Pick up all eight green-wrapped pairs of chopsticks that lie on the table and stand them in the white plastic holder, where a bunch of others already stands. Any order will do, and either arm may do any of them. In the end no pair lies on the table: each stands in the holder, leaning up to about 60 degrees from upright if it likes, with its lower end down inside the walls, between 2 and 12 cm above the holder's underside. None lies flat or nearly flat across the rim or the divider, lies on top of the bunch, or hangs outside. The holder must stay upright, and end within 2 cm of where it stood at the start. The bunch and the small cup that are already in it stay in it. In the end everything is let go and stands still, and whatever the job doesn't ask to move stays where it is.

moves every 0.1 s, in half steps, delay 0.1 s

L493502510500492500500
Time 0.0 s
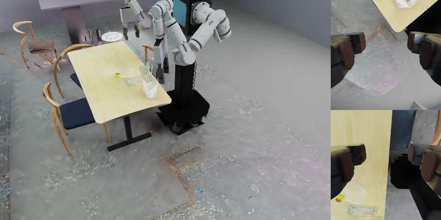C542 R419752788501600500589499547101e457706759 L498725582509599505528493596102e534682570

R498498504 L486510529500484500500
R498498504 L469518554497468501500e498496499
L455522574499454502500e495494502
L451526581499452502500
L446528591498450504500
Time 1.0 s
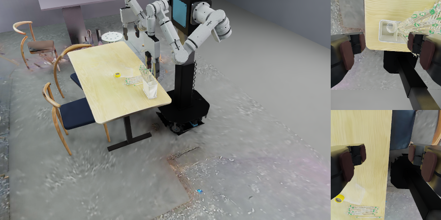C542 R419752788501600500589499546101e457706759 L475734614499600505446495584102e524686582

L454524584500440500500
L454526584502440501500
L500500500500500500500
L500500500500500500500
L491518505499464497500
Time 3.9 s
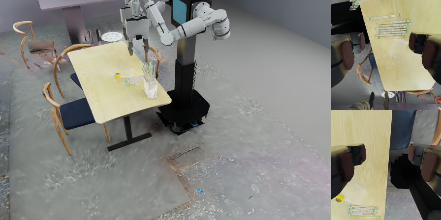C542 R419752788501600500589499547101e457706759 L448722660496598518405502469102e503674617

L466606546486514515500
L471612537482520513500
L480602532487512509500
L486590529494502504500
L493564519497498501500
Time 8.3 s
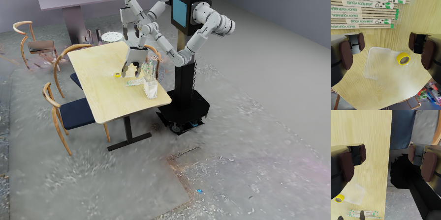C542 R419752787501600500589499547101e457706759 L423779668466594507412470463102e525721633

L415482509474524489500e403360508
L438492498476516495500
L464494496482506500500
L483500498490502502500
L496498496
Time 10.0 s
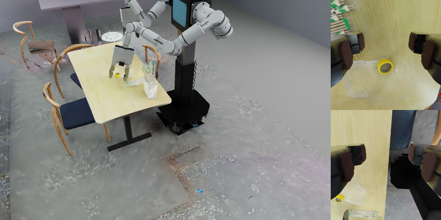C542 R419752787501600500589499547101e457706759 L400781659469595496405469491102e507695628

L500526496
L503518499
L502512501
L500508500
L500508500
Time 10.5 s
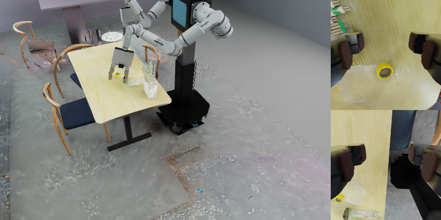C542 R419752787501600500589499547101e457706759 L399784658469595496406468491102e508696627

L500510500
L500508500
L501508498
L500500500
L500500500500500500500
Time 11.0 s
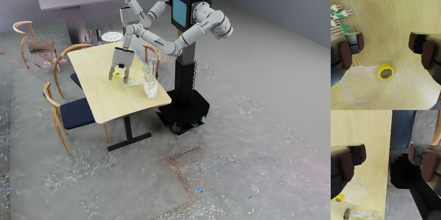C542 R419752787501600500589499547101e457706759 L400784657469595496406468491102e508697627

L498482495
L496490498
hold
L500502500
L500504500
hold
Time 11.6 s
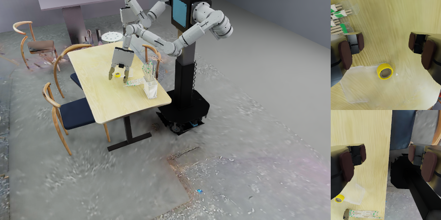C542 R419752787501600500589499547101e457706759 L400783657469595496406468491102e508696627

hold
hold
hold
L500502500
L500504500
hold
hold
hold
hold
L500502500
L500504500
hold
hold
hold
hold
L500502500
L500504500
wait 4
L500484500
L500468500
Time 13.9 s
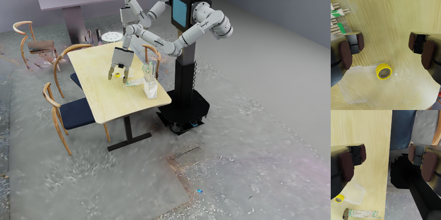C542 R419752787501600500589499547101e457706759 L399783657468595496406468491102e508696627

L500464500
L497464501
L498480499
L498494499
hold
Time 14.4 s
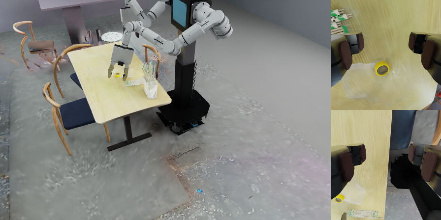C542 R419752787501600500589499547101e457706759 L399777656468595495406468491102e507694627

hold
L501506503501492498500
L500512504501484498500
L502524505501488498500
L504534504
L505530503
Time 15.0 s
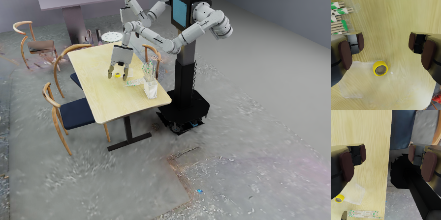C542 R419752787501600500589499547101e457706759 L399780657469595494406469484102e506694629

L506522501
L503514499
L500510500
L500506500
L500506500
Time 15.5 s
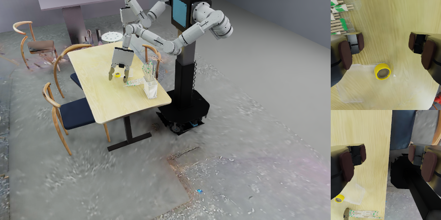C542 R419752787501600500589499547101e457706759 L400784657470595494406469483102e507696630

L500504500
hold
hold
hold
L500504500
L500506500
L500504500
L500504500
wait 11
L507500499501498498500
L513496500
L528498507500496496500
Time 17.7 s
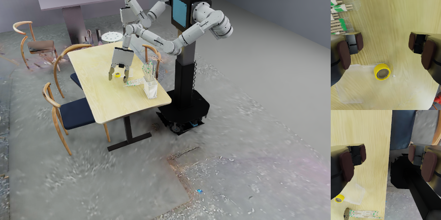C542 R419752787501600500589499547101e457706759 L400784657469595494407469483102e507696630

L539504512501496494500
L546504516502496492500
L554506518503496490500
L555506520503496490500
L555506520503494490500
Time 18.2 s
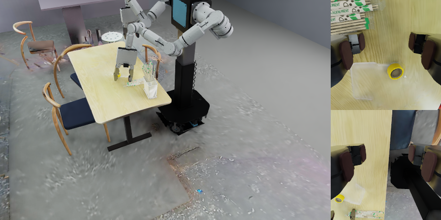C542 R419752787501600500589499547101e457706759 L412785660477597493405476478102e509699630

L551506519502494492500
L551506519502496492500
L539506515502498492500
L527504509
L513500504
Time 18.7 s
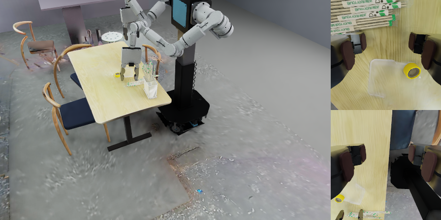C542 R419752787501600500589499547101e457706759 L423787664484599494405483475102e510702632

L504500502
L500482500
L500464500
L523444512507502499500
L549428522513506500500
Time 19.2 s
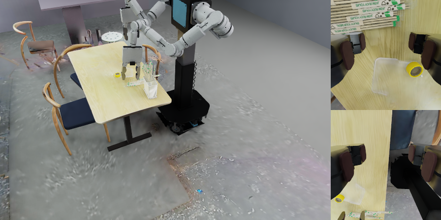C542 R419752787501600500589499547101e457706759 L427783666486599496404485475102e511703631

L575428528521514499500
L590432534524520496500
L597436530525524495500
L597436530528528494500
L598438524528530494500e519506440
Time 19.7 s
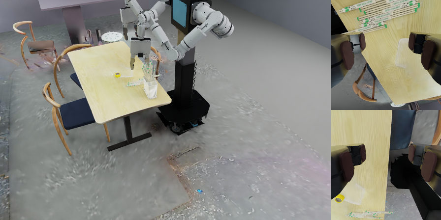C542 R419752787501600500589499547101e457706759 L449763674490598518401492488102e515708623

L596440523529532495500e518500431
L597446512531536495500
L592444512535538497500
L590450511538540503500
L589456509543540508500e555534443
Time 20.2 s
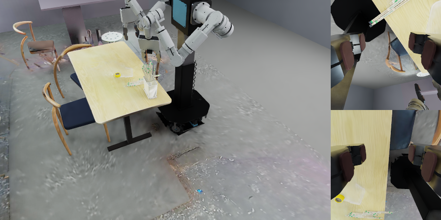C542 R419752787501600500589499547101e457706759 L475748680505588547403494522102e522712611

L587468505547538512500e573548442
L581478498547536517500
L575492497549532527500
L567502495552528535500
L557524493549518540500
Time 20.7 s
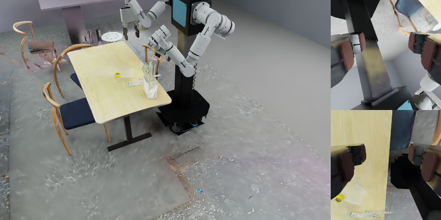C542 R419752787501600500589499547101e457706759 L497741681514562577421460546102e543726603

L548538493547508545500
L537556494540498549500
L526570493536488554500
L512584495525478553500
L504596497519468547500
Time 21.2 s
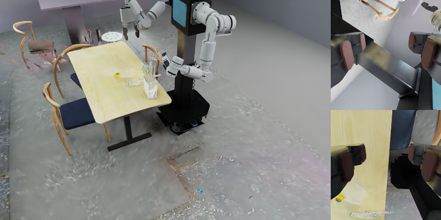C542 R419752787501600500589499547101e457706759 L506754679493532595457414526102e579744615

L495598502511460541500
L487602503506452534500
L479594505500444527500
L477588511499438520500
L475570514497434514500
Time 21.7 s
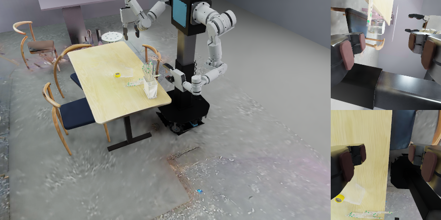C542 R419752787501600500589499547101e457706759 L502777679451517585483402510102e609747645

L471560517500432509500
L469538518503430508500e559398665
L469520518505428507500e608388607
L477506524506438505500
L481498529507446504500
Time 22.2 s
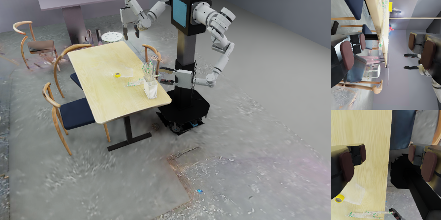C542 R419752787501600500589499547101e457706759 L491789681406508533493400505102e629724688

L477494520505464503500e541464511
L478496518504482500500e520490496
L488496507500494500500
L497498505
hold
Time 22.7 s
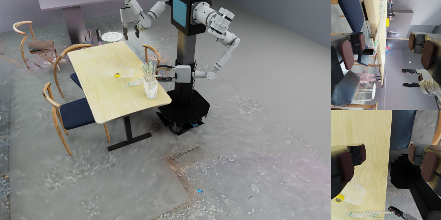C542 R419752787501600500589499547101e457706759 L485787685401505510495400502102e638716692

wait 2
L493508501500498500474
L487518500500498500474
L482524500502498501481e499528470
L478524500500498500475e501532462
L484520505500500500479
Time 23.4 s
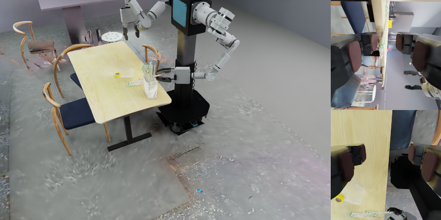C542 R419752787501600500589499547101e457706759 L483792685401506508494400501049e637719689

L487512503500500500486
L493506501e511516470
L498502499500500500488e521514461
L502500505502500501487
hold
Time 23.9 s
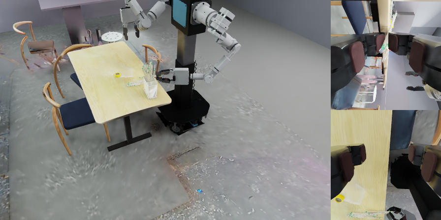C542 R419752787501600500589499547101e457706759 L481794685400506508494400501015e639723683

L500500500500500500506e516512468
Le521514457
L502486505
L500470500
L505444489509508504507
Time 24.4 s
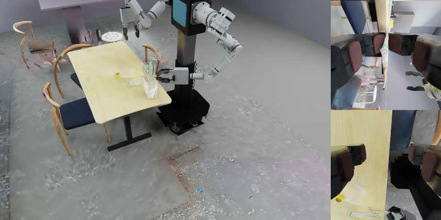C542 R419752787501600500589499547101e457706759 L480792685400505508495400502012e642724676

L512428481521516508500e561514376
L515412470529528510500e556528314
L518402469537538511500
L515400465535542511500
L511404465534544508500
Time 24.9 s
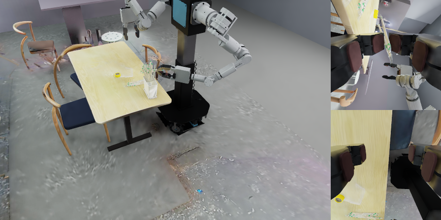C542 R419752787501600500589499547101e457706759 L484770677405493530500403476013e650727643

L507404463533544505500
L503404462530544502500
L497404461529544495507
L494406459529546487507e423470353
L494410454524546478500e424450360
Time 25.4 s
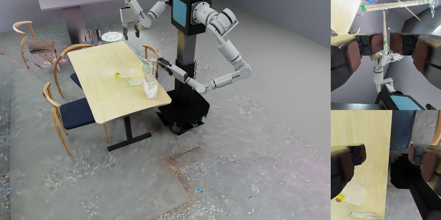C542 R419752787501600500589499547101e457706759 L485742669425477562483416448014e637725597

L489410450520544472500
L490418448516542463500
L492426445511542456500
L493436441504538451507e421394398
L492442436500534446505e424404424
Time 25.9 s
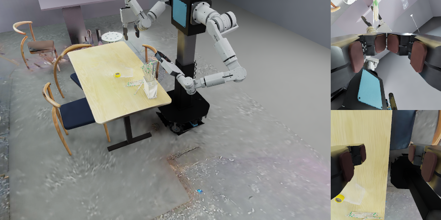C542 R419752787501600500589499547101e457706759 L485723659448484584440437451011e617708565

L494444435496530445500
L493448432492528445500
L497452429487524445500
L495450428483520445500
L496454427478516445500
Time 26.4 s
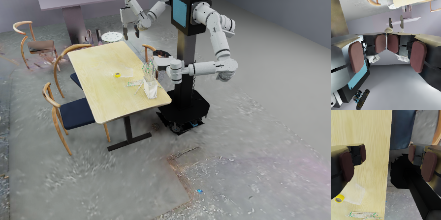C542 R419752787501600500589499547101e457706759 L488712642478515596403488479012e592684550

L498454428475512447500
L500458424468510453500
L501464422460508458500
L494472421452508474500
L493482420445510489500e414420529
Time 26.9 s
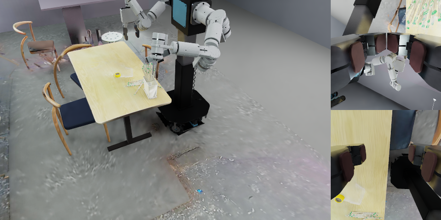C542 R419752787501600500589499547101e457706759 L490707621504552585406531485013e564663550

L483494440448516515500e454458520
L474506463453524537500
L478514485466528541500
L483518498478530540500e517534493
L492518507488522528500e505550498
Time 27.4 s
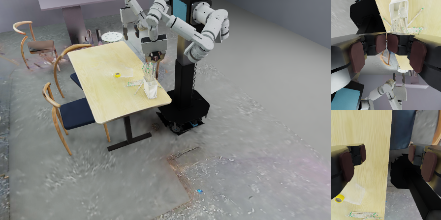C542 R419752787501600500589499547101e457706759 L483709608501584554401509488013e555653553

L501518516496516516500
L508510515502512505500
L513502511504508500500e503504499
L512500508504504500500
L513498511
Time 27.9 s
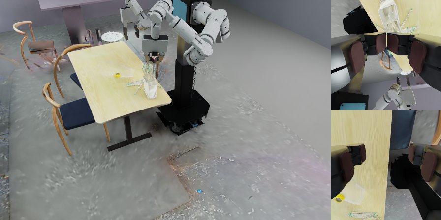C542 R419752787501600500589499547101e457706759 L480712607494588547400494498013e554661553

L513500509505504498500
L513500511505506498500
L508500506
L505498503
L504500502
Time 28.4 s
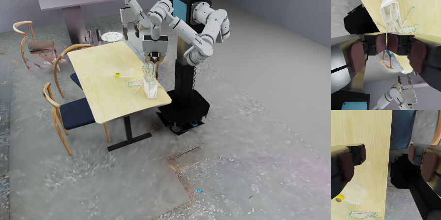C542 R419752787501600500589499547101e457706759 L481713608495587549400494500013e555662553

hold
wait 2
L508512502501506507500
L515526501505512513500
L530550503513522529540
L539566506518530545540e628608485
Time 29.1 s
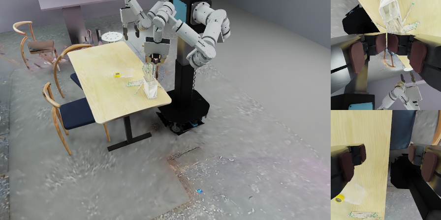C542 R419752787501600500589499547101e457706759 L483716609491585552401485508026e563667552

L548582506518530549540e648616499
L550588511517532551540
L550596516513532551532
L547600519509532549515
L540604527506528550500
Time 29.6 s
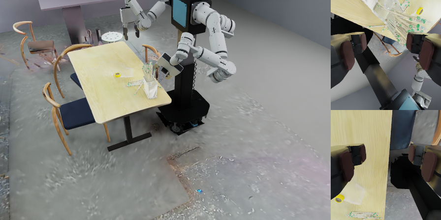C542 R419752787501600500589499547101e457706759 L494737612473568568428439533101e596695555

L531604536507524553500
L517604546511514555500
L502600555515504554500
L485580557523492545500
L469562554529484537500
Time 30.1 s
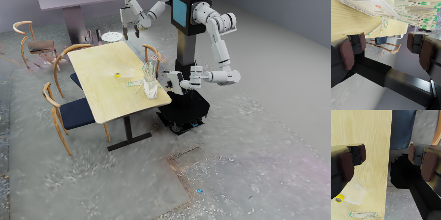C542 R419752787501600500589499547101e457706759 L498762623455543578474410535101e613723579

L470542539522488522500
L475526523516492508500
L488510512505498503500
L496502503
Le495504506
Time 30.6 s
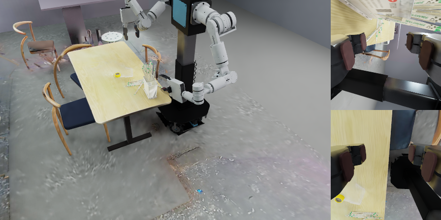C542 R419752787501600500589499547101e457706759 L493772630445525579485403521101e614735595

Le496506507
hold
hold
hold
hold
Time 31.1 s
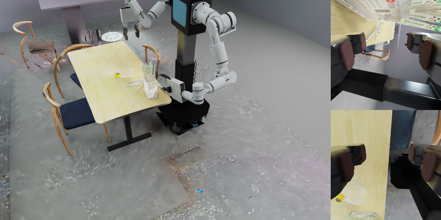C542 R419752787501600500589499547101e457706759 L493771630445525579486403521102e613735596

hold
hold
hold
hold
hold
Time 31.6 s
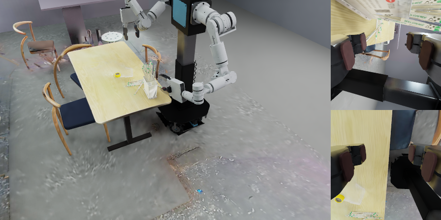C542 R419752787501600500589499547101e457706759 L493771630445525579486403521101e613735596

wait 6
L487502513
L474506525
L470512534
L471516537
L480518530
L489518522
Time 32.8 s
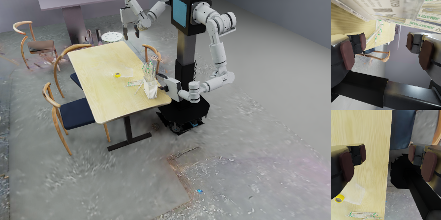C542 R419752787501600500589499547101e457706759 L487774637445525579486403521101e611738599

L502510519
L512504521
L517502529
L523502536
L523500538
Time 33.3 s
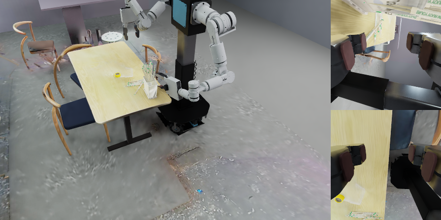C542 R419752787501600500589499547101e457706759 L488776643445525580487403521101e613739603

L520500541
L514500536e514508538
L510500529e510508534
L503498517
L502500505
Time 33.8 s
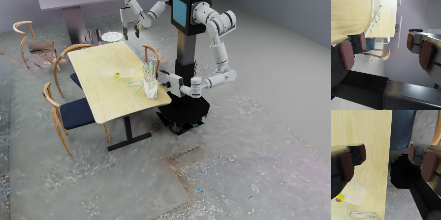C542 R419752787501600500589499547101e457706759 L491776651445525579487403522101e618741611

L512498486
L521494470
L537492460500492504500
L551490456499486506500
L551538478498464508500
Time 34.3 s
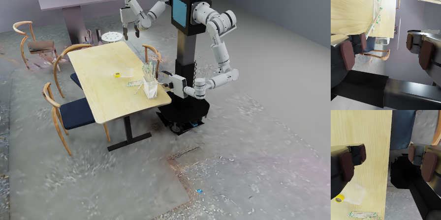C542 R419752787501600500589499547101e457706759 L497774645441524577488403521101e623739615

L540584500499444511500
L523572529516442512500e541484728
L498540546525446517500e492482697
L480518539522466511500
L480510528516484504500
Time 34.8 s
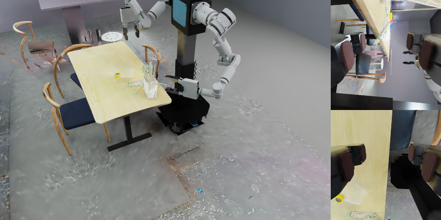C542 R419752787501600500589499547101e457706759 L503788650412510547493401508102e635735656

L486504511507494504500
L496502504
hold
hold
hold
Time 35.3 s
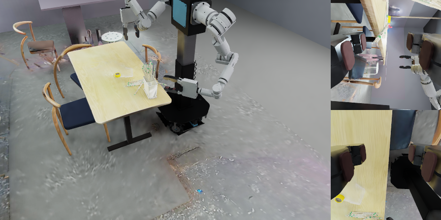C542 R419752787501600500589499547101e457706759 L500788652410506543495400503101e633735662

hold
L495506502502500501477
L487512503501500503477
L484518505502500505477
L482520505504500506480
L486516502503500504487e493510474
L490510502501500503485e503506477
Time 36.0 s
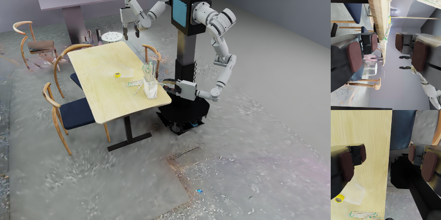C542 R419752787501600500589499547101e457706759 L497792653409502542498400501051e629738659

L496506503501500503492
L499502502500500500491
hold
hold
L500500500500500500495
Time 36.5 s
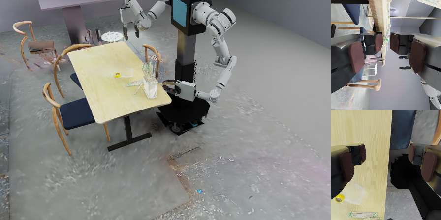C542 R419752787501600500589499547101e457706759 L496793653409501542500400501025e629738656

L500500500500500500493e511498487
L500500500500500500507e511498487
hold
L500496500
L500490500
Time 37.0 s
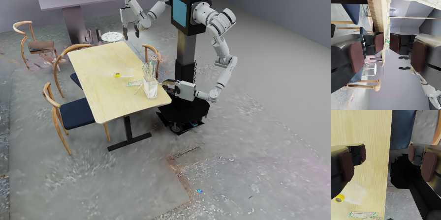C542 R419752787501600500589499547101e457706759 L495792653409500542500400501018e630738655

L500486500
L500486500
L500492500
hold
hold
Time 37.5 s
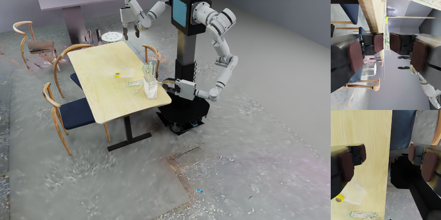C542 R419752787501600500589499547101e457706759 L495790653409500543500400502017e631738656

hold
hold
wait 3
L499484497498504499500
L496468494494508499500
L494454481485522495500
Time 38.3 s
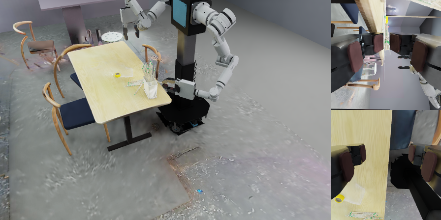C542 R419752787501600500589499547101e457706759 L495787652410501544500400503017e632737653

L492446471478534491500
L488442465478540491500
L488446465481540488500
L488448461482540487500
L489446459484540483500
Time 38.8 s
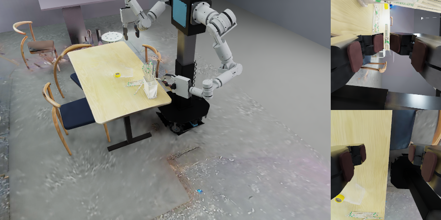C542 R419752787501600500589499547101e457706759 L493775645429518568492402518017e630737623

L491444455482538478500
L494444453481534475500
L499442453479530474500e400440359
L501440453478528473500e396428373
L502436452472524475500
